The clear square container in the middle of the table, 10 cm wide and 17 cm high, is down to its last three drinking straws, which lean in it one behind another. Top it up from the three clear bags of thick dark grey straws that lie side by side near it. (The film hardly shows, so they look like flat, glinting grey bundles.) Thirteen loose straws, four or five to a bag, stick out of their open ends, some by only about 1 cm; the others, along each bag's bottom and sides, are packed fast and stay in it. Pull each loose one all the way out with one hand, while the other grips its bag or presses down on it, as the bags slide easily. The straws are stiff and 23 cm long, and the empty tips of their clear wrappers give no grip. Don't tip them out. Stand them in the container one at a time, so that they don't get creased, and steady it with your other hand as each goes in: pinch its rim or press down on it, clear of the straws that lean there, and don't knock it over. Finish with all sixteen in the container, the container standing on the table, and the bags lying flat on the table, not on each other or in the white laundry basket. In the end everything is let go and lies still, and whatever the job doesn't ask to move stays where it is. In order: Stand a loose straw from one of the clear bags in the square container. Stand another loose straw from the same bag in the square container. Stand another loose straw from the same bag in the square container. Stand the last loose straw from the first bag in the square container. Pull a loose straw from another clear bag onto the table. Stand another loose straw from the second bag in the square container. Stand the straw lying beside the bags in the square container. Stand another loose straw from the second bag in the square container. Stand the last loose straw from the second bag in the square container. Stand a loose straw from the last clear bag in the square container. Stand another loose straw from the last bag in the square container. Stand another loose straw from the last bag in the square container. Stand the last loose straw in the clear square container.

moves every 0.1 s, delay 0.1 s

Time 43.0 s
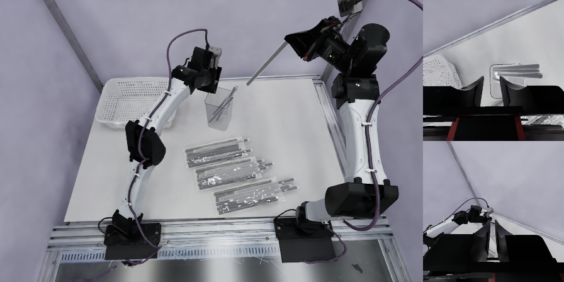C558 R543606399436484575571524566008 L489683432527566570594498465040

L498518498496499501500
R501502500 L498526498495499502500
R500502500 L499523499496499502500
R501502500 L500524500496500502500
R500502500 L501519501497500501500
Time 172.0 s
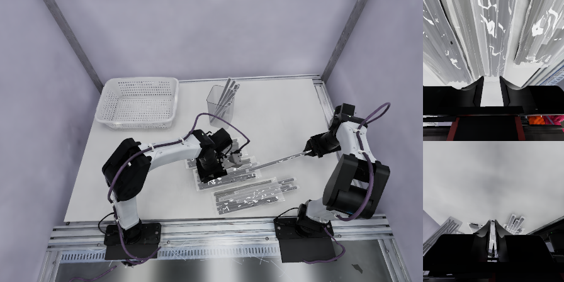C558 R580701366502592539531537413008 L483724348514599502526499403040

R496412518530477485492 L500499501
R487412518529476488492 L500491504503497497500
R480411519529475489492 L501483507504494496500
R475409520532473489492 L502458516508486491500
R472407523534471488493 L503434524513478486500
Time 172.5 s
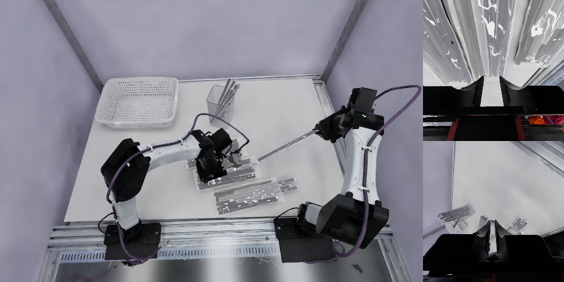C558 R578674372502575566553555436008 L483723348515599504527499404040

R469408526537470487493 L504406536518470480500
R467408530540469486492 L504387547522464476500
R465409534543468485492 L502386559523461475500
R464409536545468485492 L497396564521459476500
R463408537547469484492 L493415576519460478500
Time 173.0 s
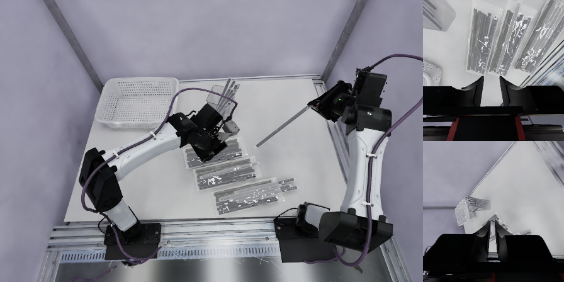C558 R565647381480544588575565484009 L487685367536585539564508423040

R462408538548469484492 L490428586518461479500
R462408538549469484492 L491445599517465480500
R462407536550469484492 L494458608517467481500
R463408531550470484492 L500473612516472482500
R463408526550471485492 L504478613517474483500
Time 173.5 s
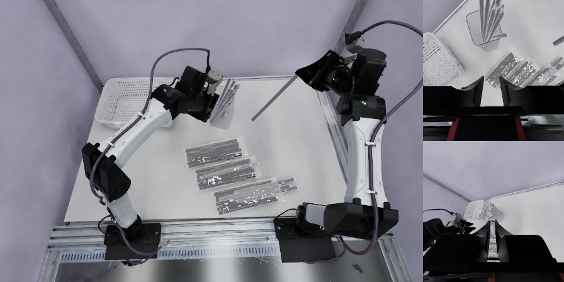C558 R554627395456512589578554531009 L484673399532572562587504451040

R469420516544476487492 L511491602514481486500
R475432508537481489492 L515502592511486490500
R484450499528488491492 L513503567508491493500
R490460494521492493492 L509500548506494495500
R494469493517495494492 L501489526505495496500
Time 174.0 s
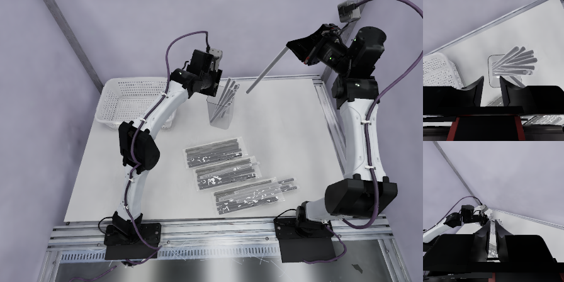C558 R547613402439491579572536560009 L490683429528565570593500463040

R495473494514497495492 L496478515506495496500
R497476495513498495492 L492475509505495496500
R497477496512498495492 L491478508505495496500
R497480496510498496492 L491478508505495496500
R498487497507499497492 L492477508505496496500
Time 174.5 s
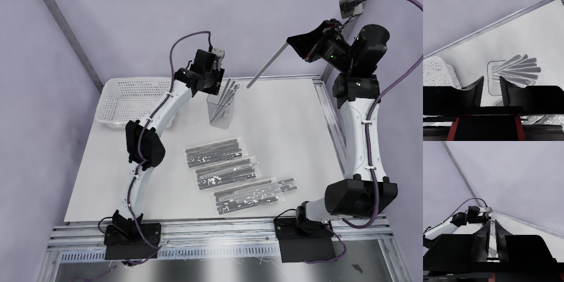C558 R546606400436485576571526565009 L491683431528565571593499464040

R499496499503500499492 L492482507504496497500
L494487506503497498500
R500503501 L497500503499498500500
R501504501 L499512501496499501500
R501504501 L500523501494499503500
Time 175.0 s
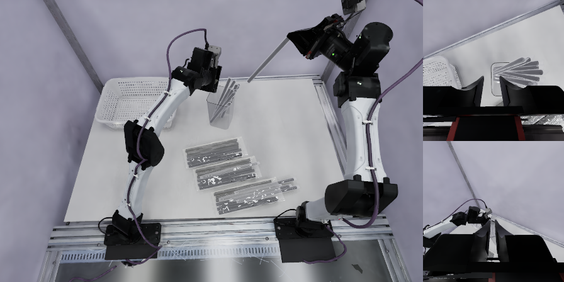C558 R545605400436484575571523566009 L489679433528562573594497466040

R501504501 L499540500490499504500
R501504501 L499545499489500505500
R500504501 L498540497490500505500
R500504501 L499525497493500503500
R500504501 L501512498496500501500
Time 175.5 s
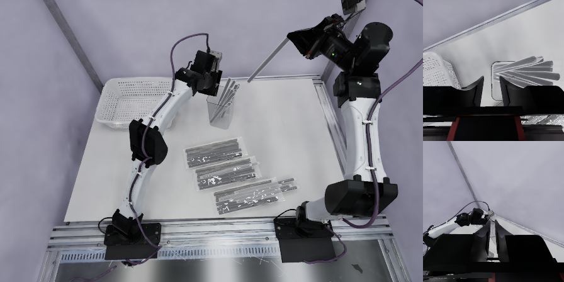C558 R545605400436484575571523566008 L489690433524570567595499467040

R500504501 L501506499
R500503500 L501508499
R500502500 L501511499497501501500
L501512499497501501500
L501511499
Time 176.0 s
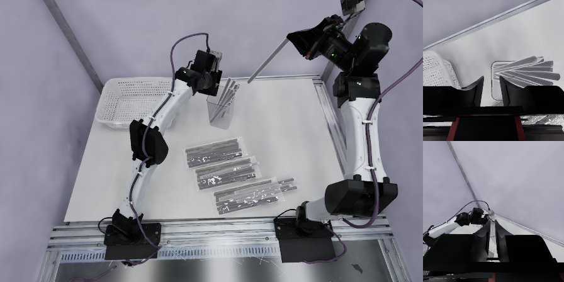C558 R545606400436484575571524566008 L489689433524570567595498468040

L500508499
L500504499
hold
hold
hold
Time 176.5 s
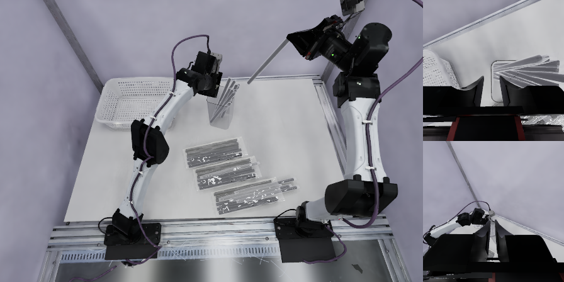C558 R545606400436485575571524566008 L489691433524571566595498468040

R496501507500502499492 L500501500500500500460
R492502514500504499492 L500501500500500500460
R477503527500505497492 L500500500500500501474
R465503539501505496492
R455500545503504495492
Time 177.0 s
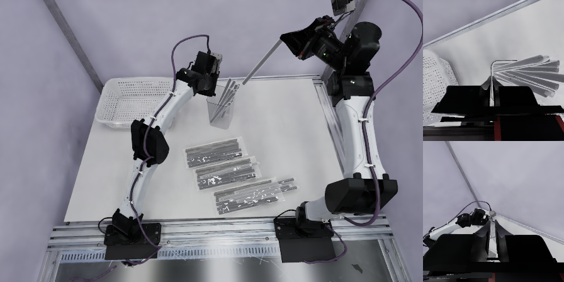C558 R535609407435487575571526566008 L489691433524571566595498467002

R451498546505504494492
R456505540507504494492 L500502500
R460511534509503494492 L500503500
R471526523508503493492 L501503500
R479535517509502493492 L500503500
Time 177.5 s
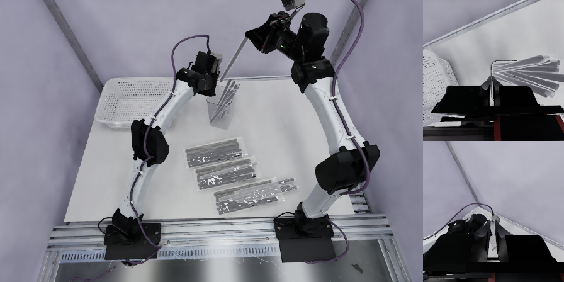C558 R515619419433492574571522567008 L489691433524571566595498467002

R484548514507502493492 L501503500
R485551512507502493492 L500503500
R485545510508501494492 L501503500
R483541510510501494492 L501503500
R483542512510500494492 L501503500
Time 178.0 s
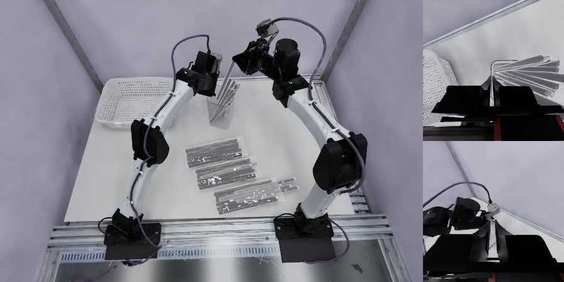C558 R509644420432502574573519566008 L489691433524571566595498467002

R483547514509500494492 L500503500
R482552514506500494492 L501503500
R482553513505500494492 L500503500
R485541509504500495492 L500503500
R489530507504499496492 L500503501
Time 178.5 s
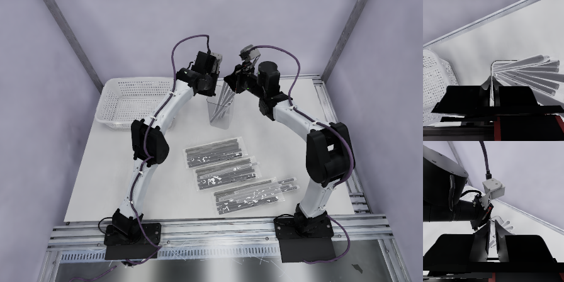C558 R501670422432510572573515567008 L489691433524571566595498467002

R495510506506500498492 L499503500
R499496506507500500492 L499502500
R500491506507500500492 L499503500
R499491505507500500492 L499502499
R499492505506500500492 L499503499
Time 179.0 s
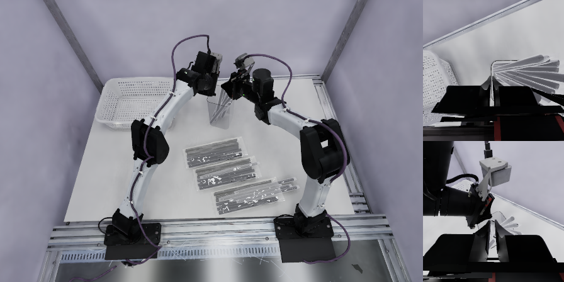C558 R500674423432511572573514567008 L489691433525571566595498467002

R499492505506500500492 L499502499
R499494504505500500492 L499502499
R499497503503500500492 L499503498
R500498502 L499502499
L499502499
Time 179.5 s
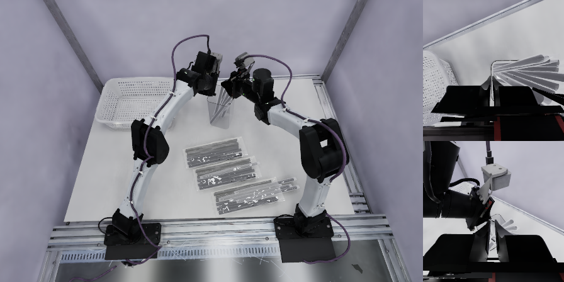C558 R500673424432508573573511567008 L489691433525570567594498467002

L498502499
L499502499
L499502499
L499502499
R500499500500500500514 L499502499
R500499500500500500514 L499502499
R500499500500500500513 L499502499
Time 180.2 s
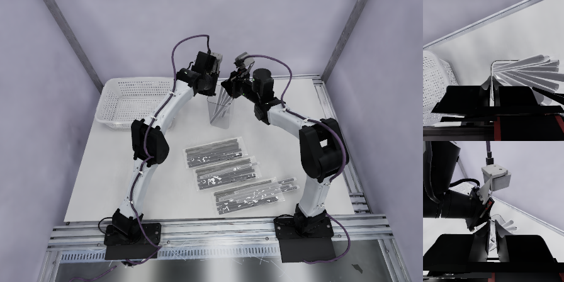C558 R500673424432508573573510567020 L489691433525570567594498467002

L498502499
L499502499
L499502499
L499502498
L499502499
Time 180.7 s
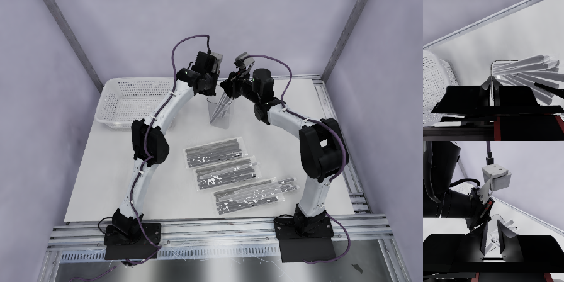C558 R500673424432508573573510567021 L489691433525570567595498467002

L499502499
L499502499
L499502499
L499502499
L499502499
L499502499
L499502499
L499502499
L499502499
L499502499
L499502499
L499502499
R503492497500500500505 L499501499500500500538
R506484493500500500505 L499502499500500500538
R515461482499501501500 L501498500501500499531
R524437472499501501500 L507480507506501495500
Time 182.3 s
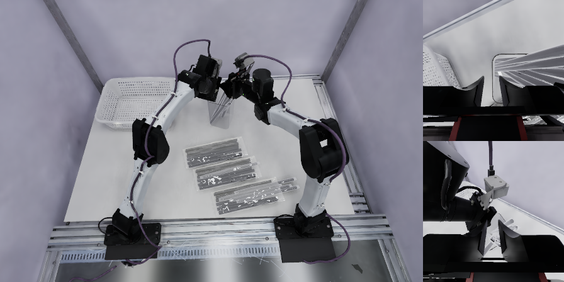C558 R500674423432511572573512567026 L487699430520577561595501468040

R528436461489510505500 L509474510508501494500
R531447456479519509500 L508474510508501494500
R530484455466526512500 L509466510510501493500
R526518458456529512500 L508460509511501493500
R523543460450531513500 L506440501514502492500
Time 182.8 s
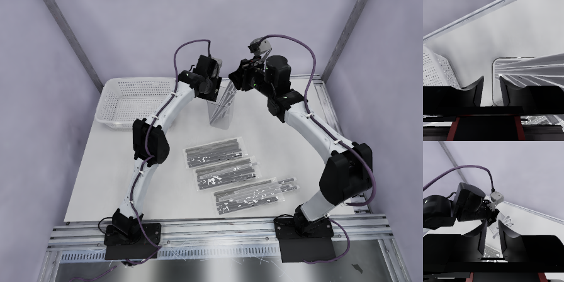C558 R509651409444518581582529550026 L488697432521574564595500468040

R524551461449533512500 L504418495517503492500
R528554459450534513500 L500420465512509496500
R529551458453535513500 L499432437505516501500
R529553457455536514500 L499459411496521507500
R528554456455536514500 L503479402491525511500
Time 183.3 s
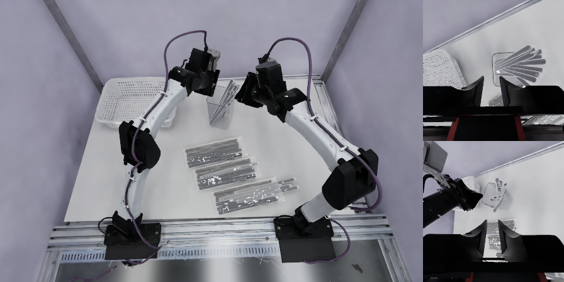C558 R516670396468559574585553494026 L486676420528568568592503460040

R526555456456536514500 L502499397486526514500
R525558456455536513500 L497510395482526517500
R526563456454536513500 L492517395480526518500
R527570455451535512500 L489518394480526519500
R526580450449535513500 L487533399480527519500
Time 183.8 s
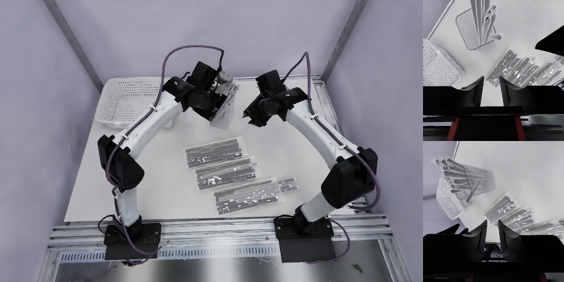C558 R524688382482587545561546435026 L489678381531585543571509430040

R523583448449534513500 L487546405480529519500
R520585447452532513500 L487565422481529519500
R517583450456531513500 L489576438483529517500
R511566459466525511500 L492579453485527514500
R506548471475519509500 L497576464488525510500
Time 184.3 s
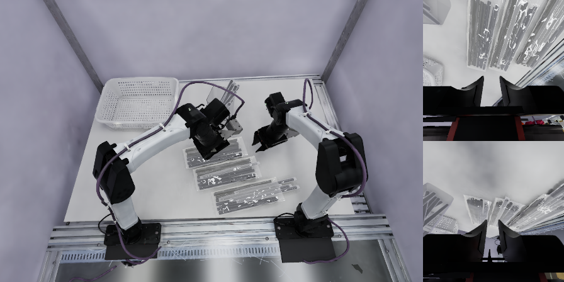C558 R532716368481598505531511406026 L484702356519597516545506411040

R500524484486512506500 L503558475491520506500
R499512490492508504500 L505547481493516504500
R500507489493506503500 L505528487495511502500
R502507486492505502500 L503515490496507500500
R502507485492505502500 L501509490496504500500
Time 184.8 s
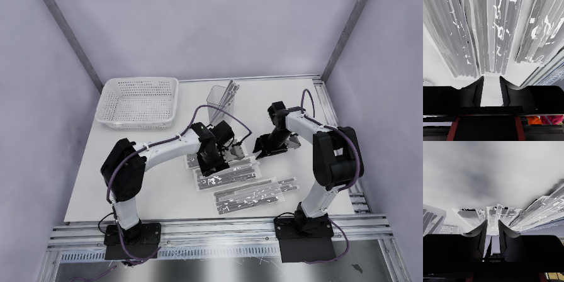C558 R532720368477597502525508403026 L486716352516598508528504404040

R503508484492504501500 L498508489495502501500
R503507486493504501500 L497508488495502502500
R502503491495502500500 L496509487494502502500
R501501494496501500500 L496508488495502502500
R501500496 L496507490496501502500
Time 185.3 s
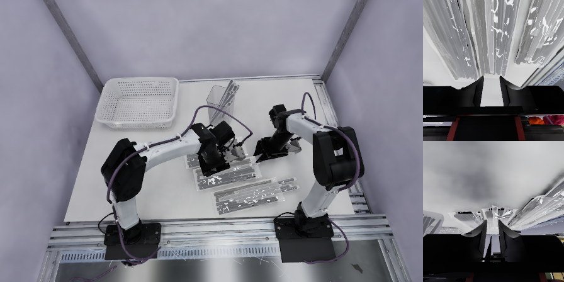C558 R532722365476597497521502402026 L486717351517598506527502404040

R501500497 L497504494497500502500
L498501497
L498500498
L498499499
R500500502 L499498500
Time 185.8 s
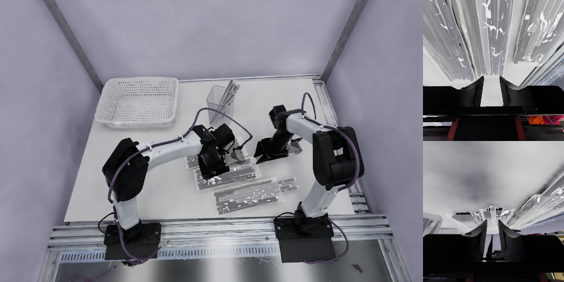C558 R532722364476597495521500402026 L486719349515599503526499403040

R500500502 L500498501
R500499502 L500498501
R500499502 L501498501
R500499502 L501498502
R500499502 L501498502
R500499502 L501498502
R500499502 L501498502
R500503504502500500500 L502498502
R499507505503500500500 L503498503501500498500
R500512505 L503502503
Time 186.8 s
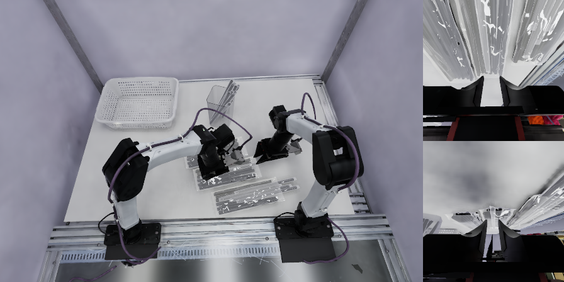C558 R532722364476597495521501402026 L485719349514599503526499403040

R500516504 L504506504502500498500
R501520501 L504510504
R502522498 L504515504
R503521496499500500500 L500519501
R503520494 L497522499499500501500
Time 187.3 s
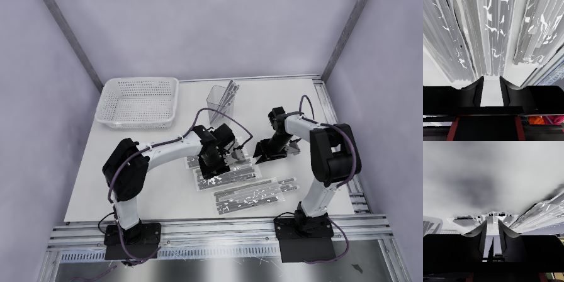C558 R532727365476597496520502402026 L486720350517599504526500403040

R502515495 L497518499
R501510495 L499513500
R500506497 L499509500
R500505497 L498508500
R500505495 L498507499
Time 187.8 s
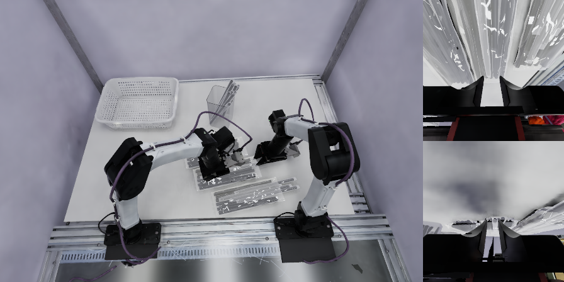C558 R533730365476597497520502402026 L486723349516599504526499403040

R500505495 L499504500
R500504495 L499504500
R500502498 L499504500
L499503500
L499503499
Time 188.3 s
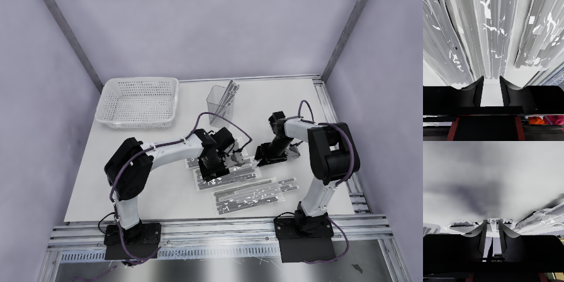C558 R533731364476597496520501402026 L486724349516599504526500403040

L499503499
L499503499
L499503499
L499503499
L499503499
L499503499
R500500499499500500474 L499503499
R500500499499500500474 L500503499
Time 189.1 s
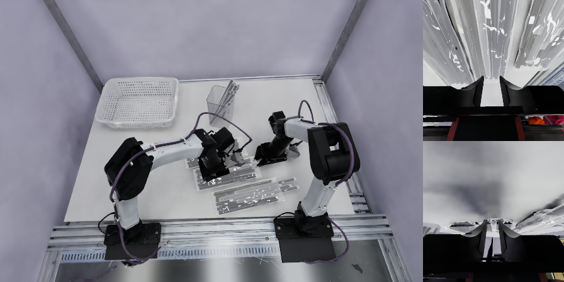C558 R533731364476597496521502402016 L486724349516599504526500403040

R500500499499500500484 L499503499
R500500499499500499492 L499503499
R500500499499500499492 L499503499
R500500499499500499492 L499503499
L499503499
L499503499
R506494502 L499503499
R513489504 L500503499
R536487510501500498492 L499503499
